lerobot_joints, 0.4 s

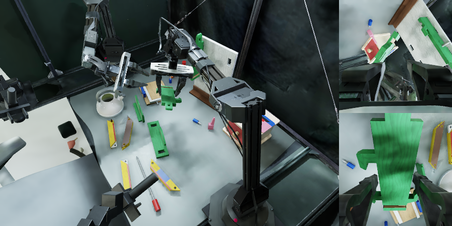R joints -8 22 -25 11 96 26, 13 -20 205, -21 -5 -98, -83 53 15, 51. L joints -33 4 21 62 84 98, -25 82 217, 79 -41 -46, 61 62 49, 34. Camera -311 -529 794, 35 55 -76, 84 -55 -1
{"right_j1.pos": -7.8, "right_j2.pos": 21.6, "right_j3.pos": -24.8, "right_j4.pos": 11.3, "right_j5.pos": 96.2, "right_j6.pos": 26.0, "right_grip.pos": 82, "left_j1.pos": -33.5, "left_j2.pos": 4.4, "left_j3.pos": 20.8, "left_j4.pos": 62.1, "left_j5.pos": 83.8, "left_j6.pos": 98.4, "left_grip.pos": 55}

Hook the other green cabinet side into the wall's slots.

{"right_j1.pos": -7.8, "right_j2.pos": 21.2, "right_j3.pos": -24.7, "right_j4.pos": 11.3, "right_j5.pos": 96.1, "right_j6.pos": 25.9, "right_grip.pos": 16, "left_j1.pos": -32.1, "left_j2.pos": 9.5, "left_j3.pos": 23.0, "left_j4.pos": 71.8, "left_j5.pos": 83.5, "left_j6.pos": 105.3, "left_grip.pos": 55}
